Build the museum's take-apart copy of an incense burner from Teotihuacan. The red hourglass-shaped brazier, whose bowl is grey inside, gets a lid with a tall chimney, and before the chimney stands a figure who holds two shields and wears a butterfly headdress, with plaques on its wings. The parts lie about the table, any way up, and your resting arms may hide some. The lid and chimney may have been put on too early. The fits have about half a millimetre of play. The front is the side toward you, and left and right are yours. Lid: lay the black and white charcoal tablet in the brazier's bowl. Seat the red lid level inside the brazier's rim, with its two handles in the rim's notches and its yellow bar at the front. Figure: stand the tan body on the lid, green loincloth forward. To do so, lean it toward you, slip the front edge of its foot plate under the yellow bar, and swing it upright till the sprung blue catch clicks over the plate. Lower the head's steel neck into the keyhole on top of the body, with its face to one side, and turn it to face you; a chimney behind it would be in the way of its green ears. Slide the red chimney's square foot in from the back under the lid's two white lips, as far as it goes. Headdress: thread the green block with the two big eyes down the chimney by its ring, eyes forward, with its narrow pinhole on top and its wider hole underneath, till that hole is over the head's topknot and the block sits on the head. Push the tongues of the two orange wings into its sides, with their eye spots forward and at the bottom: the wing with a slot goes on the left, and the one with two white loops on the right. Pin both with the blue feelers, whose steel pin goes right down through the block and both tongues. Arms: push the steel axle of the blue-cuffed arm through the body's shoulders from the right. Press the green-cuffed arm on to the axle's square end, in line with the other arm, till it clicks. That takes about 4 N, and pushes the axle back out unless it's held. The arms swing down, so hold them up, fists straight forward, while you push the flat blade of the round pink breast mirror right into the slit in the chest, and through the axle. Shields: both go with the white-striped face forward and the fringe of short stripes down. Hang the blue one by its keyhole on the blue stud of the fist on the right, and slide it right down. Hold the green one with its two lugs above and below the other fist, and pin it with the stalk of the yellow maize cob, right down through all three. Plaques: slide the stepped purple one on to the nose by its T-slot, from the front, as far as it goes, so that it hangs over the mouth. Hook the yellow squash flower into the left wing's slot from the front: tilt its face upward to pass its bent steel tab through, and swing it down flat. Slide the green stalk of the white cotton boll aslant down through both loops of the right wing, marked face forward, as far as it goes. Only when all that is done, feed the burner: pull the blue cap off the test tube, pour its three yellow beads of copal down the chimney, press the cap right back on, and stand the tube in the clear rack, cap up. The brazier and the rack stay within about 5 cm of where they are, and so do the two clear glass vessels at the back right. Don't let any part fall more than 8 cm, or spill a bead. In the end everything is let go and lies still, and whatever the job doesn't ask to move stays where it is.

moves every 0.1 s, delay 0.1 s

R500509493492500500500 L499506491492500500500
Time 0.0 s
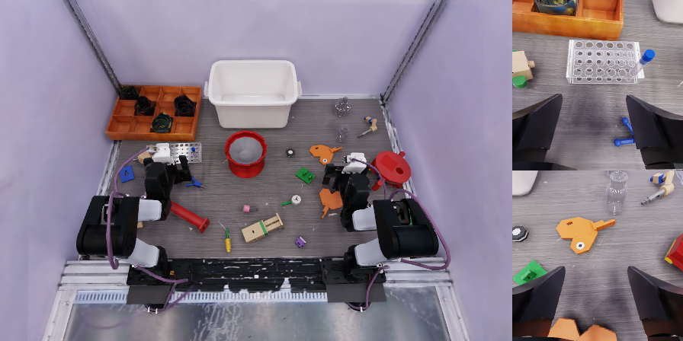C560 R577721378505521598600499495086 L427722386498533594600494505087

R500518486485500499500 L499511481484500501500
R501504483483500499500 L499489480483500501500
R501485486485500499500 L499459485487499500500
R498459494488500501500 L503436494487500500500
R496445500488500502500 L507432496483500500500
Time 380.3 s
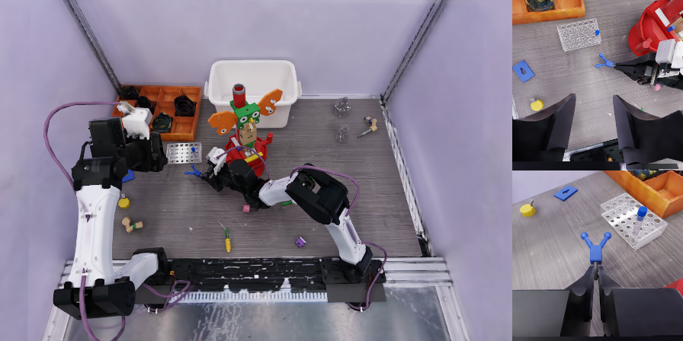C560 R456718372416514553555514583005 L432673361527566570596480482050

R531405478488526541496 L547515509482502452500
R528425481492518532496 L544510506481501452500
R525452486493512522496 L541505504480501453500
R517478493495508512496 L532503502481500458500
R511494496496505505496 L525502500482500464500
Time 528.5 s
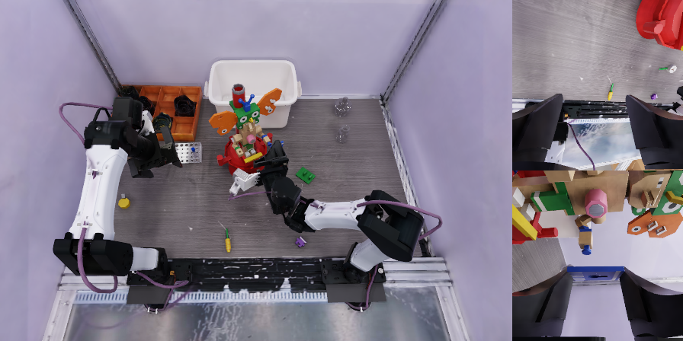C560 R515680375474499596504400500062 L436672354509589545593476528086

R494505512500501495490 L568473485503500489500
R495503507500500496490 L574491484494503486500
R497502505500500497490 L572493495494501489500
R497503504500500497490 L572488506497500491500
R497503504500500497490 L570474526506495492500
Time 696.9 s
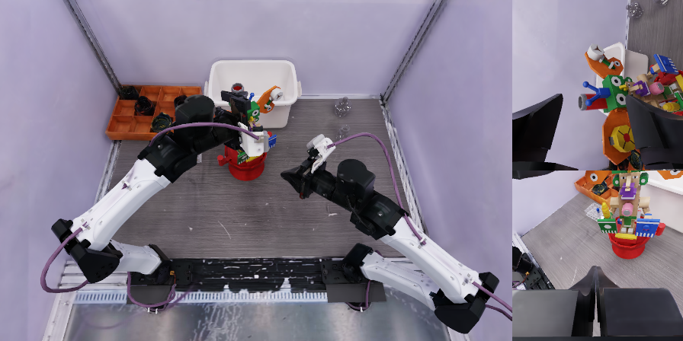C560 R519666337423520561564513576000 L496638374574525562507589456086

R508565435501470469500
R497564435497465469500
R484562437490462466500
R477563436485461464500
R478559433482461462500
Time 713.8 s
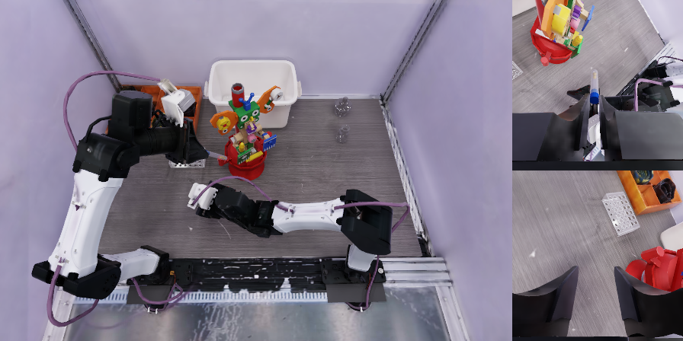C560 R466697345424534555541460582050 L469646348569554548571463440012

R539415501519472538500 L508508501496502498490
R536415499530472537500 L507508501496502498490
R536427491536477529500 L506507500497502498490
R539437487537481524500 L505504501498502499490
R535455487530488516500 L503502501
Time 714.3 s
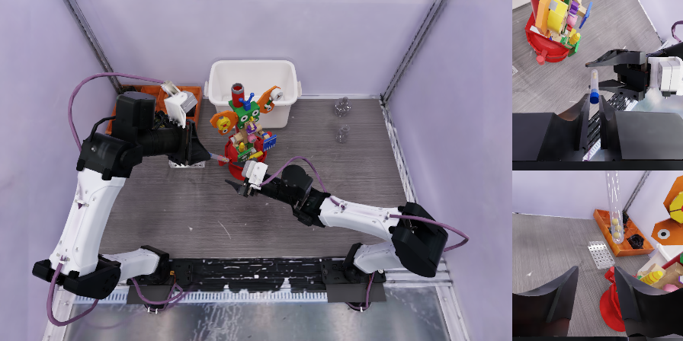C560 R485670351407487536538459583050 L470648348570555546570460440012

R529471489523493510500 L502500501
R516485490515495505500
R509496491510497502500
R505501493506498500500
R504504495504499499500
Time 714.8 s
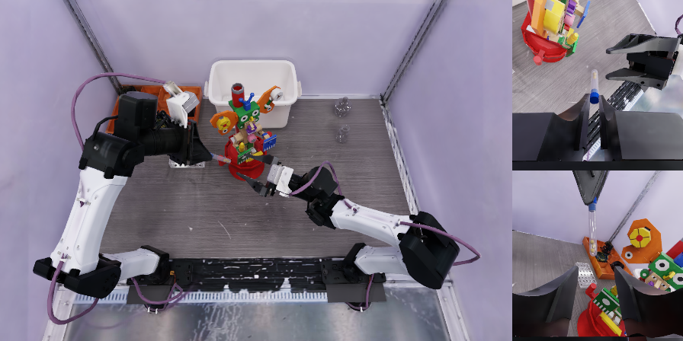C560 R491661349408473527538450578050 L471648348571555545569460440012

R504505496503499499500
R504505497503500499500
R504504498503500499500
R503501499
R502499499
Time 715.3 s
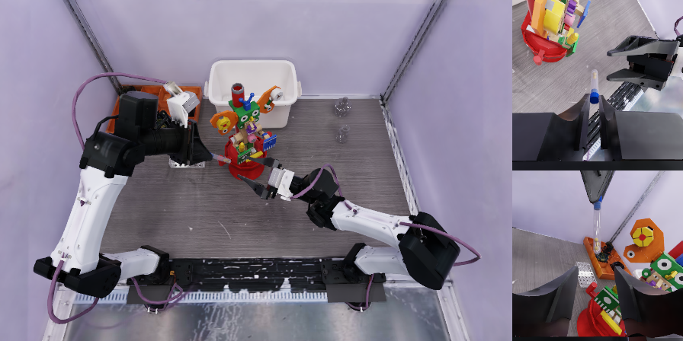C560 R491662348407473525537447577050 L471648348571555544569460440012

hold
hold
hold
hold
R493500503498498498483
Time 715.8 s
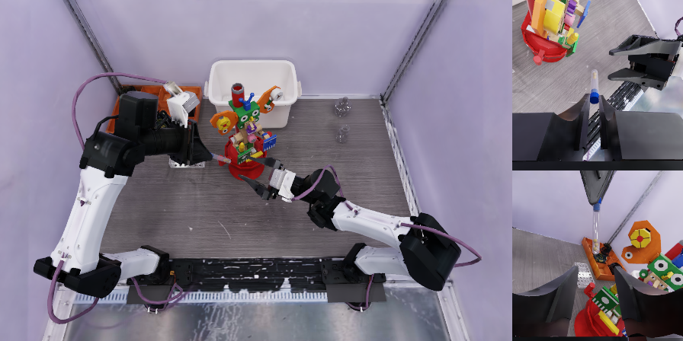C560 R492662348407472525537446576050 L471648348571555544569460440012

R486498505496496497483
R481496506495494496487
R478494508494494495500
R480495507494494496500
R482498505494495496500
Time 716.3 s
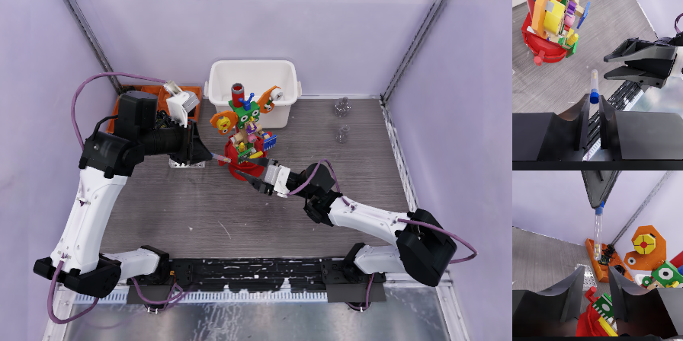C560 R487660349406475521532446578033 L471648348571555545569460440012

R485500504494496496500
R486500504494497497500
R486497503495498498500
R485497503496498499500
R485497503496499499500
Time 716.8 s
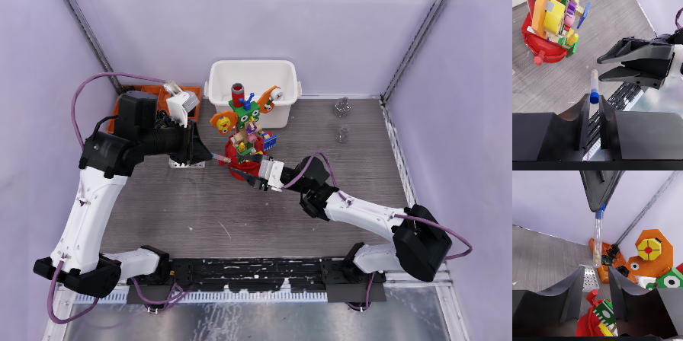C560 R485660351405478520529447580033 L471648348571555545569460440012

R488497502496499499500
R490496500497499500500
R491496500497499500500
R492496501497499500500
R492496501497499500500
R492496501497499500500
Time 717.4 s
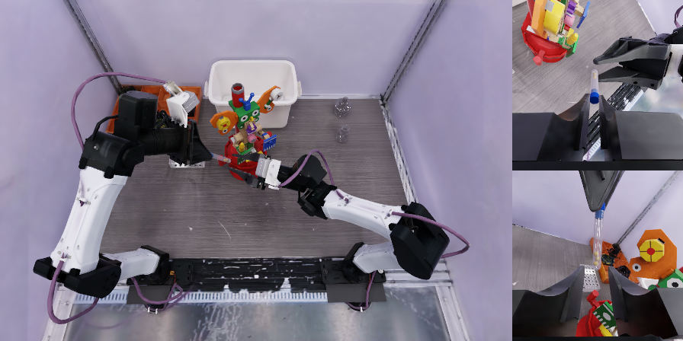C560 R483661351404479520528447580033 L471648348571555545569460440012

R493497500
R496499500
R498501500
hold
hold
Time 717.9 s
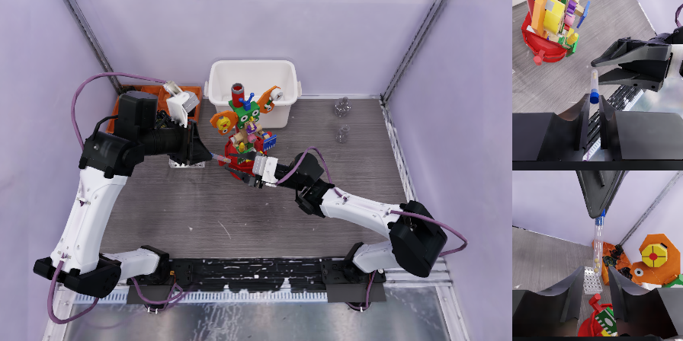C560 R481660351404480519527449582033 L471648348571555545569460440012

hold
hold
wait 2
R498497500
R497496500
R495495500
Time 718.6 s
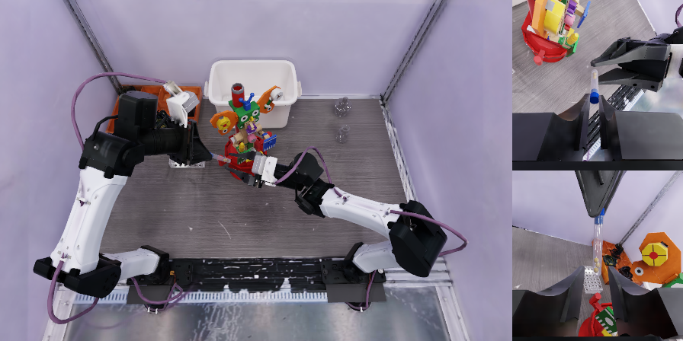C560 R481659351404479519527449582033 L471648348570555545569460440012

R495496500
R495497500
R495498501
R497500501
R498501501
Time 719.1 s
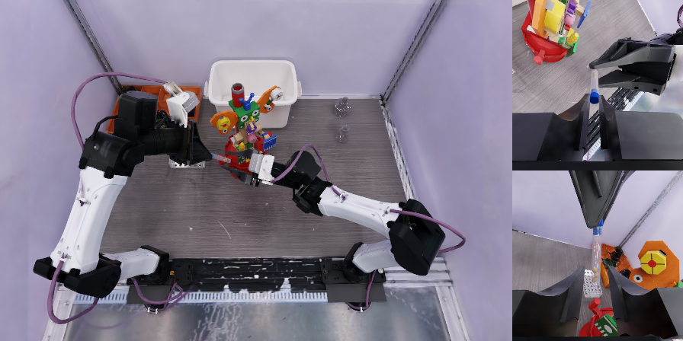C560 R479657351404479519528450582033 L471648348570555545569460440012

R500502501500500499468
R500501501500500500468
R500501501501500500479
R500501500501500500491
R500501500501500500491
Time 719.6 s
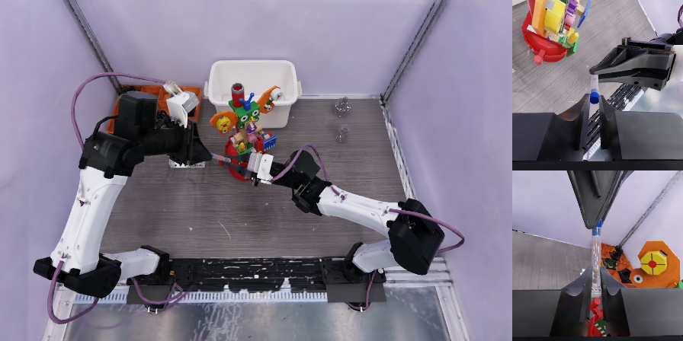C560 R479658352404479520528450582011 L471648348570555545570460440012

R500501500501500500491
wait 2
L498497500
L496495500
L494493499
R501502500 L493492498
R501504500 L492492497
R501506501 L491492498
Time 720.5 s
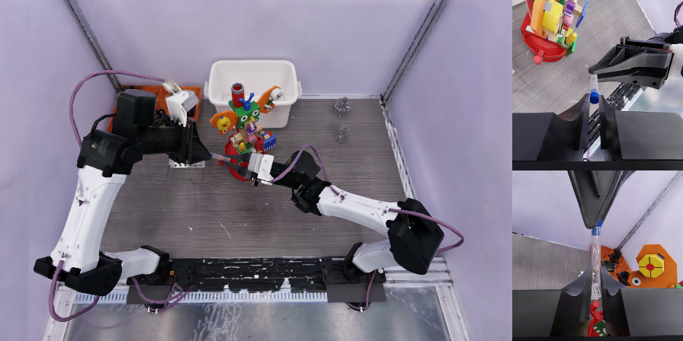C560 R479656351405477519528449581011 L471646347571555543568459439012

R501507501498500497491 L489491498
R501506501 L490492498
R501503500 L493496497
L495499496
R501497499 L495499496497500500490
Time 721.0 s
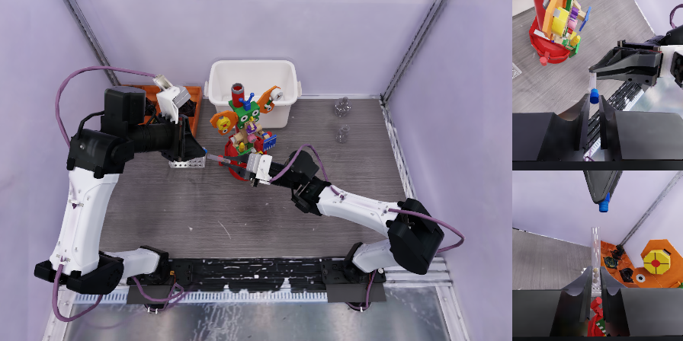C560 R478659351404481520527450582011 L467642347570554546570462439012

R501496499 L494498496497500500490
R500496499 L494497495497500499490
R500496499 L495499496497501499490
R501496499 L497502496497501499490
R501496499 L499503497497501500490
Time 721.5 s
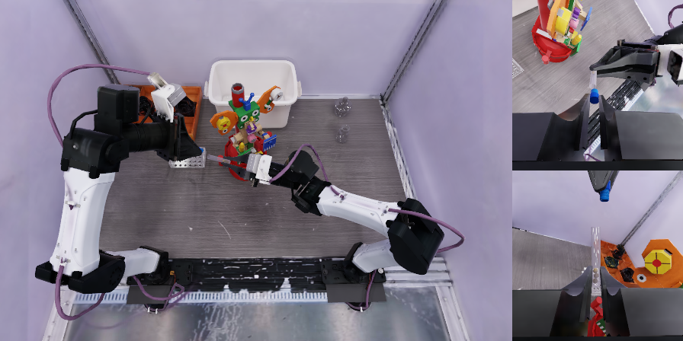C560 R478659351404481519526450583011 L466640346570554547570462440012

R501496499 L500503498497501500490
R501496500 L500503498497501499490
R501496500 L500503499
R501496500 L500503499
R501496500 L500503499
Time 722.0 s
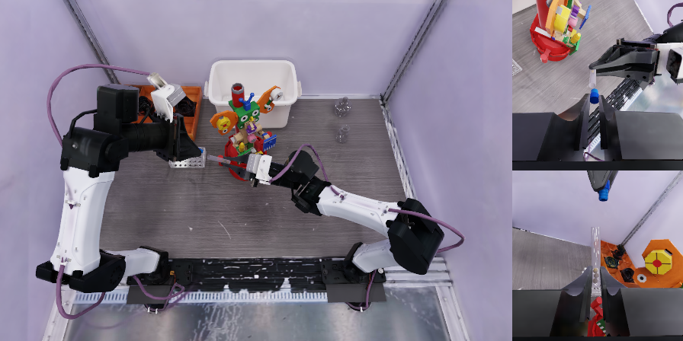C560 R478659351404481519526450583011 L466640346570554546570461440012

R501496500 L500503499
R500496500 L500503500
R501497500 L500503500
R501497500 L500503501
R500498500 L500503501
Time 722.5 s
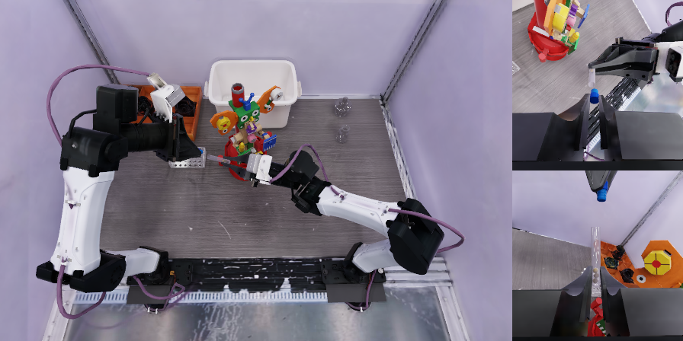C560 R478658351404480519526450582011 L466640346571554545569460440012

L500503501
L500502501
hold
hold
hold
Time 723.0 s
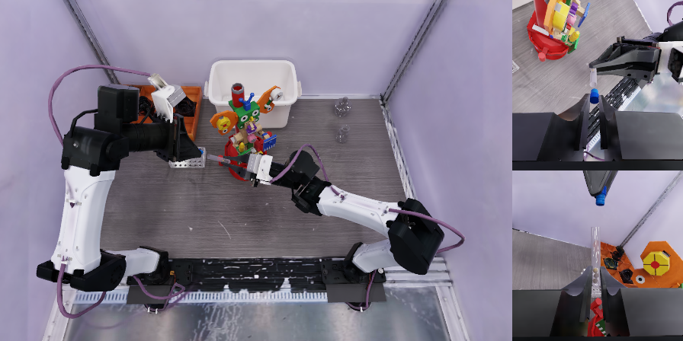C560 R478658351404480519527450582010 L466641346571555545569459440012

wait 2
R506501509502505497491
R512503518504509494491
R526496531508515490491
R538489543510520488491
R549478548513524487491
R556472547514526486491
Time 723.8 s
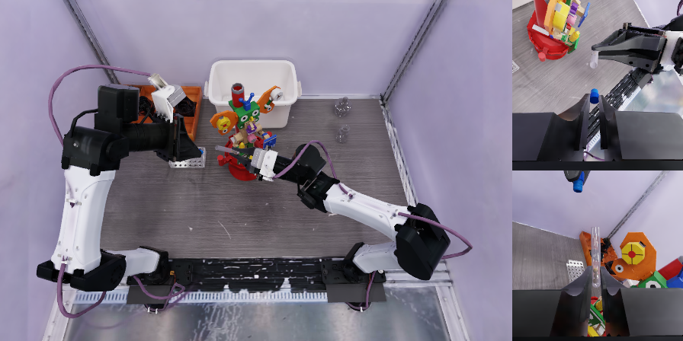C560 R486654359406483529533441574010 L466641346571555545569459440012

R564471548516532484491
R569471551517537481491
R557470559518542478491 L503493510511507501490
R544468567518545476491 L507487519522513502490
R512479568514539475491 L511479534535520504490
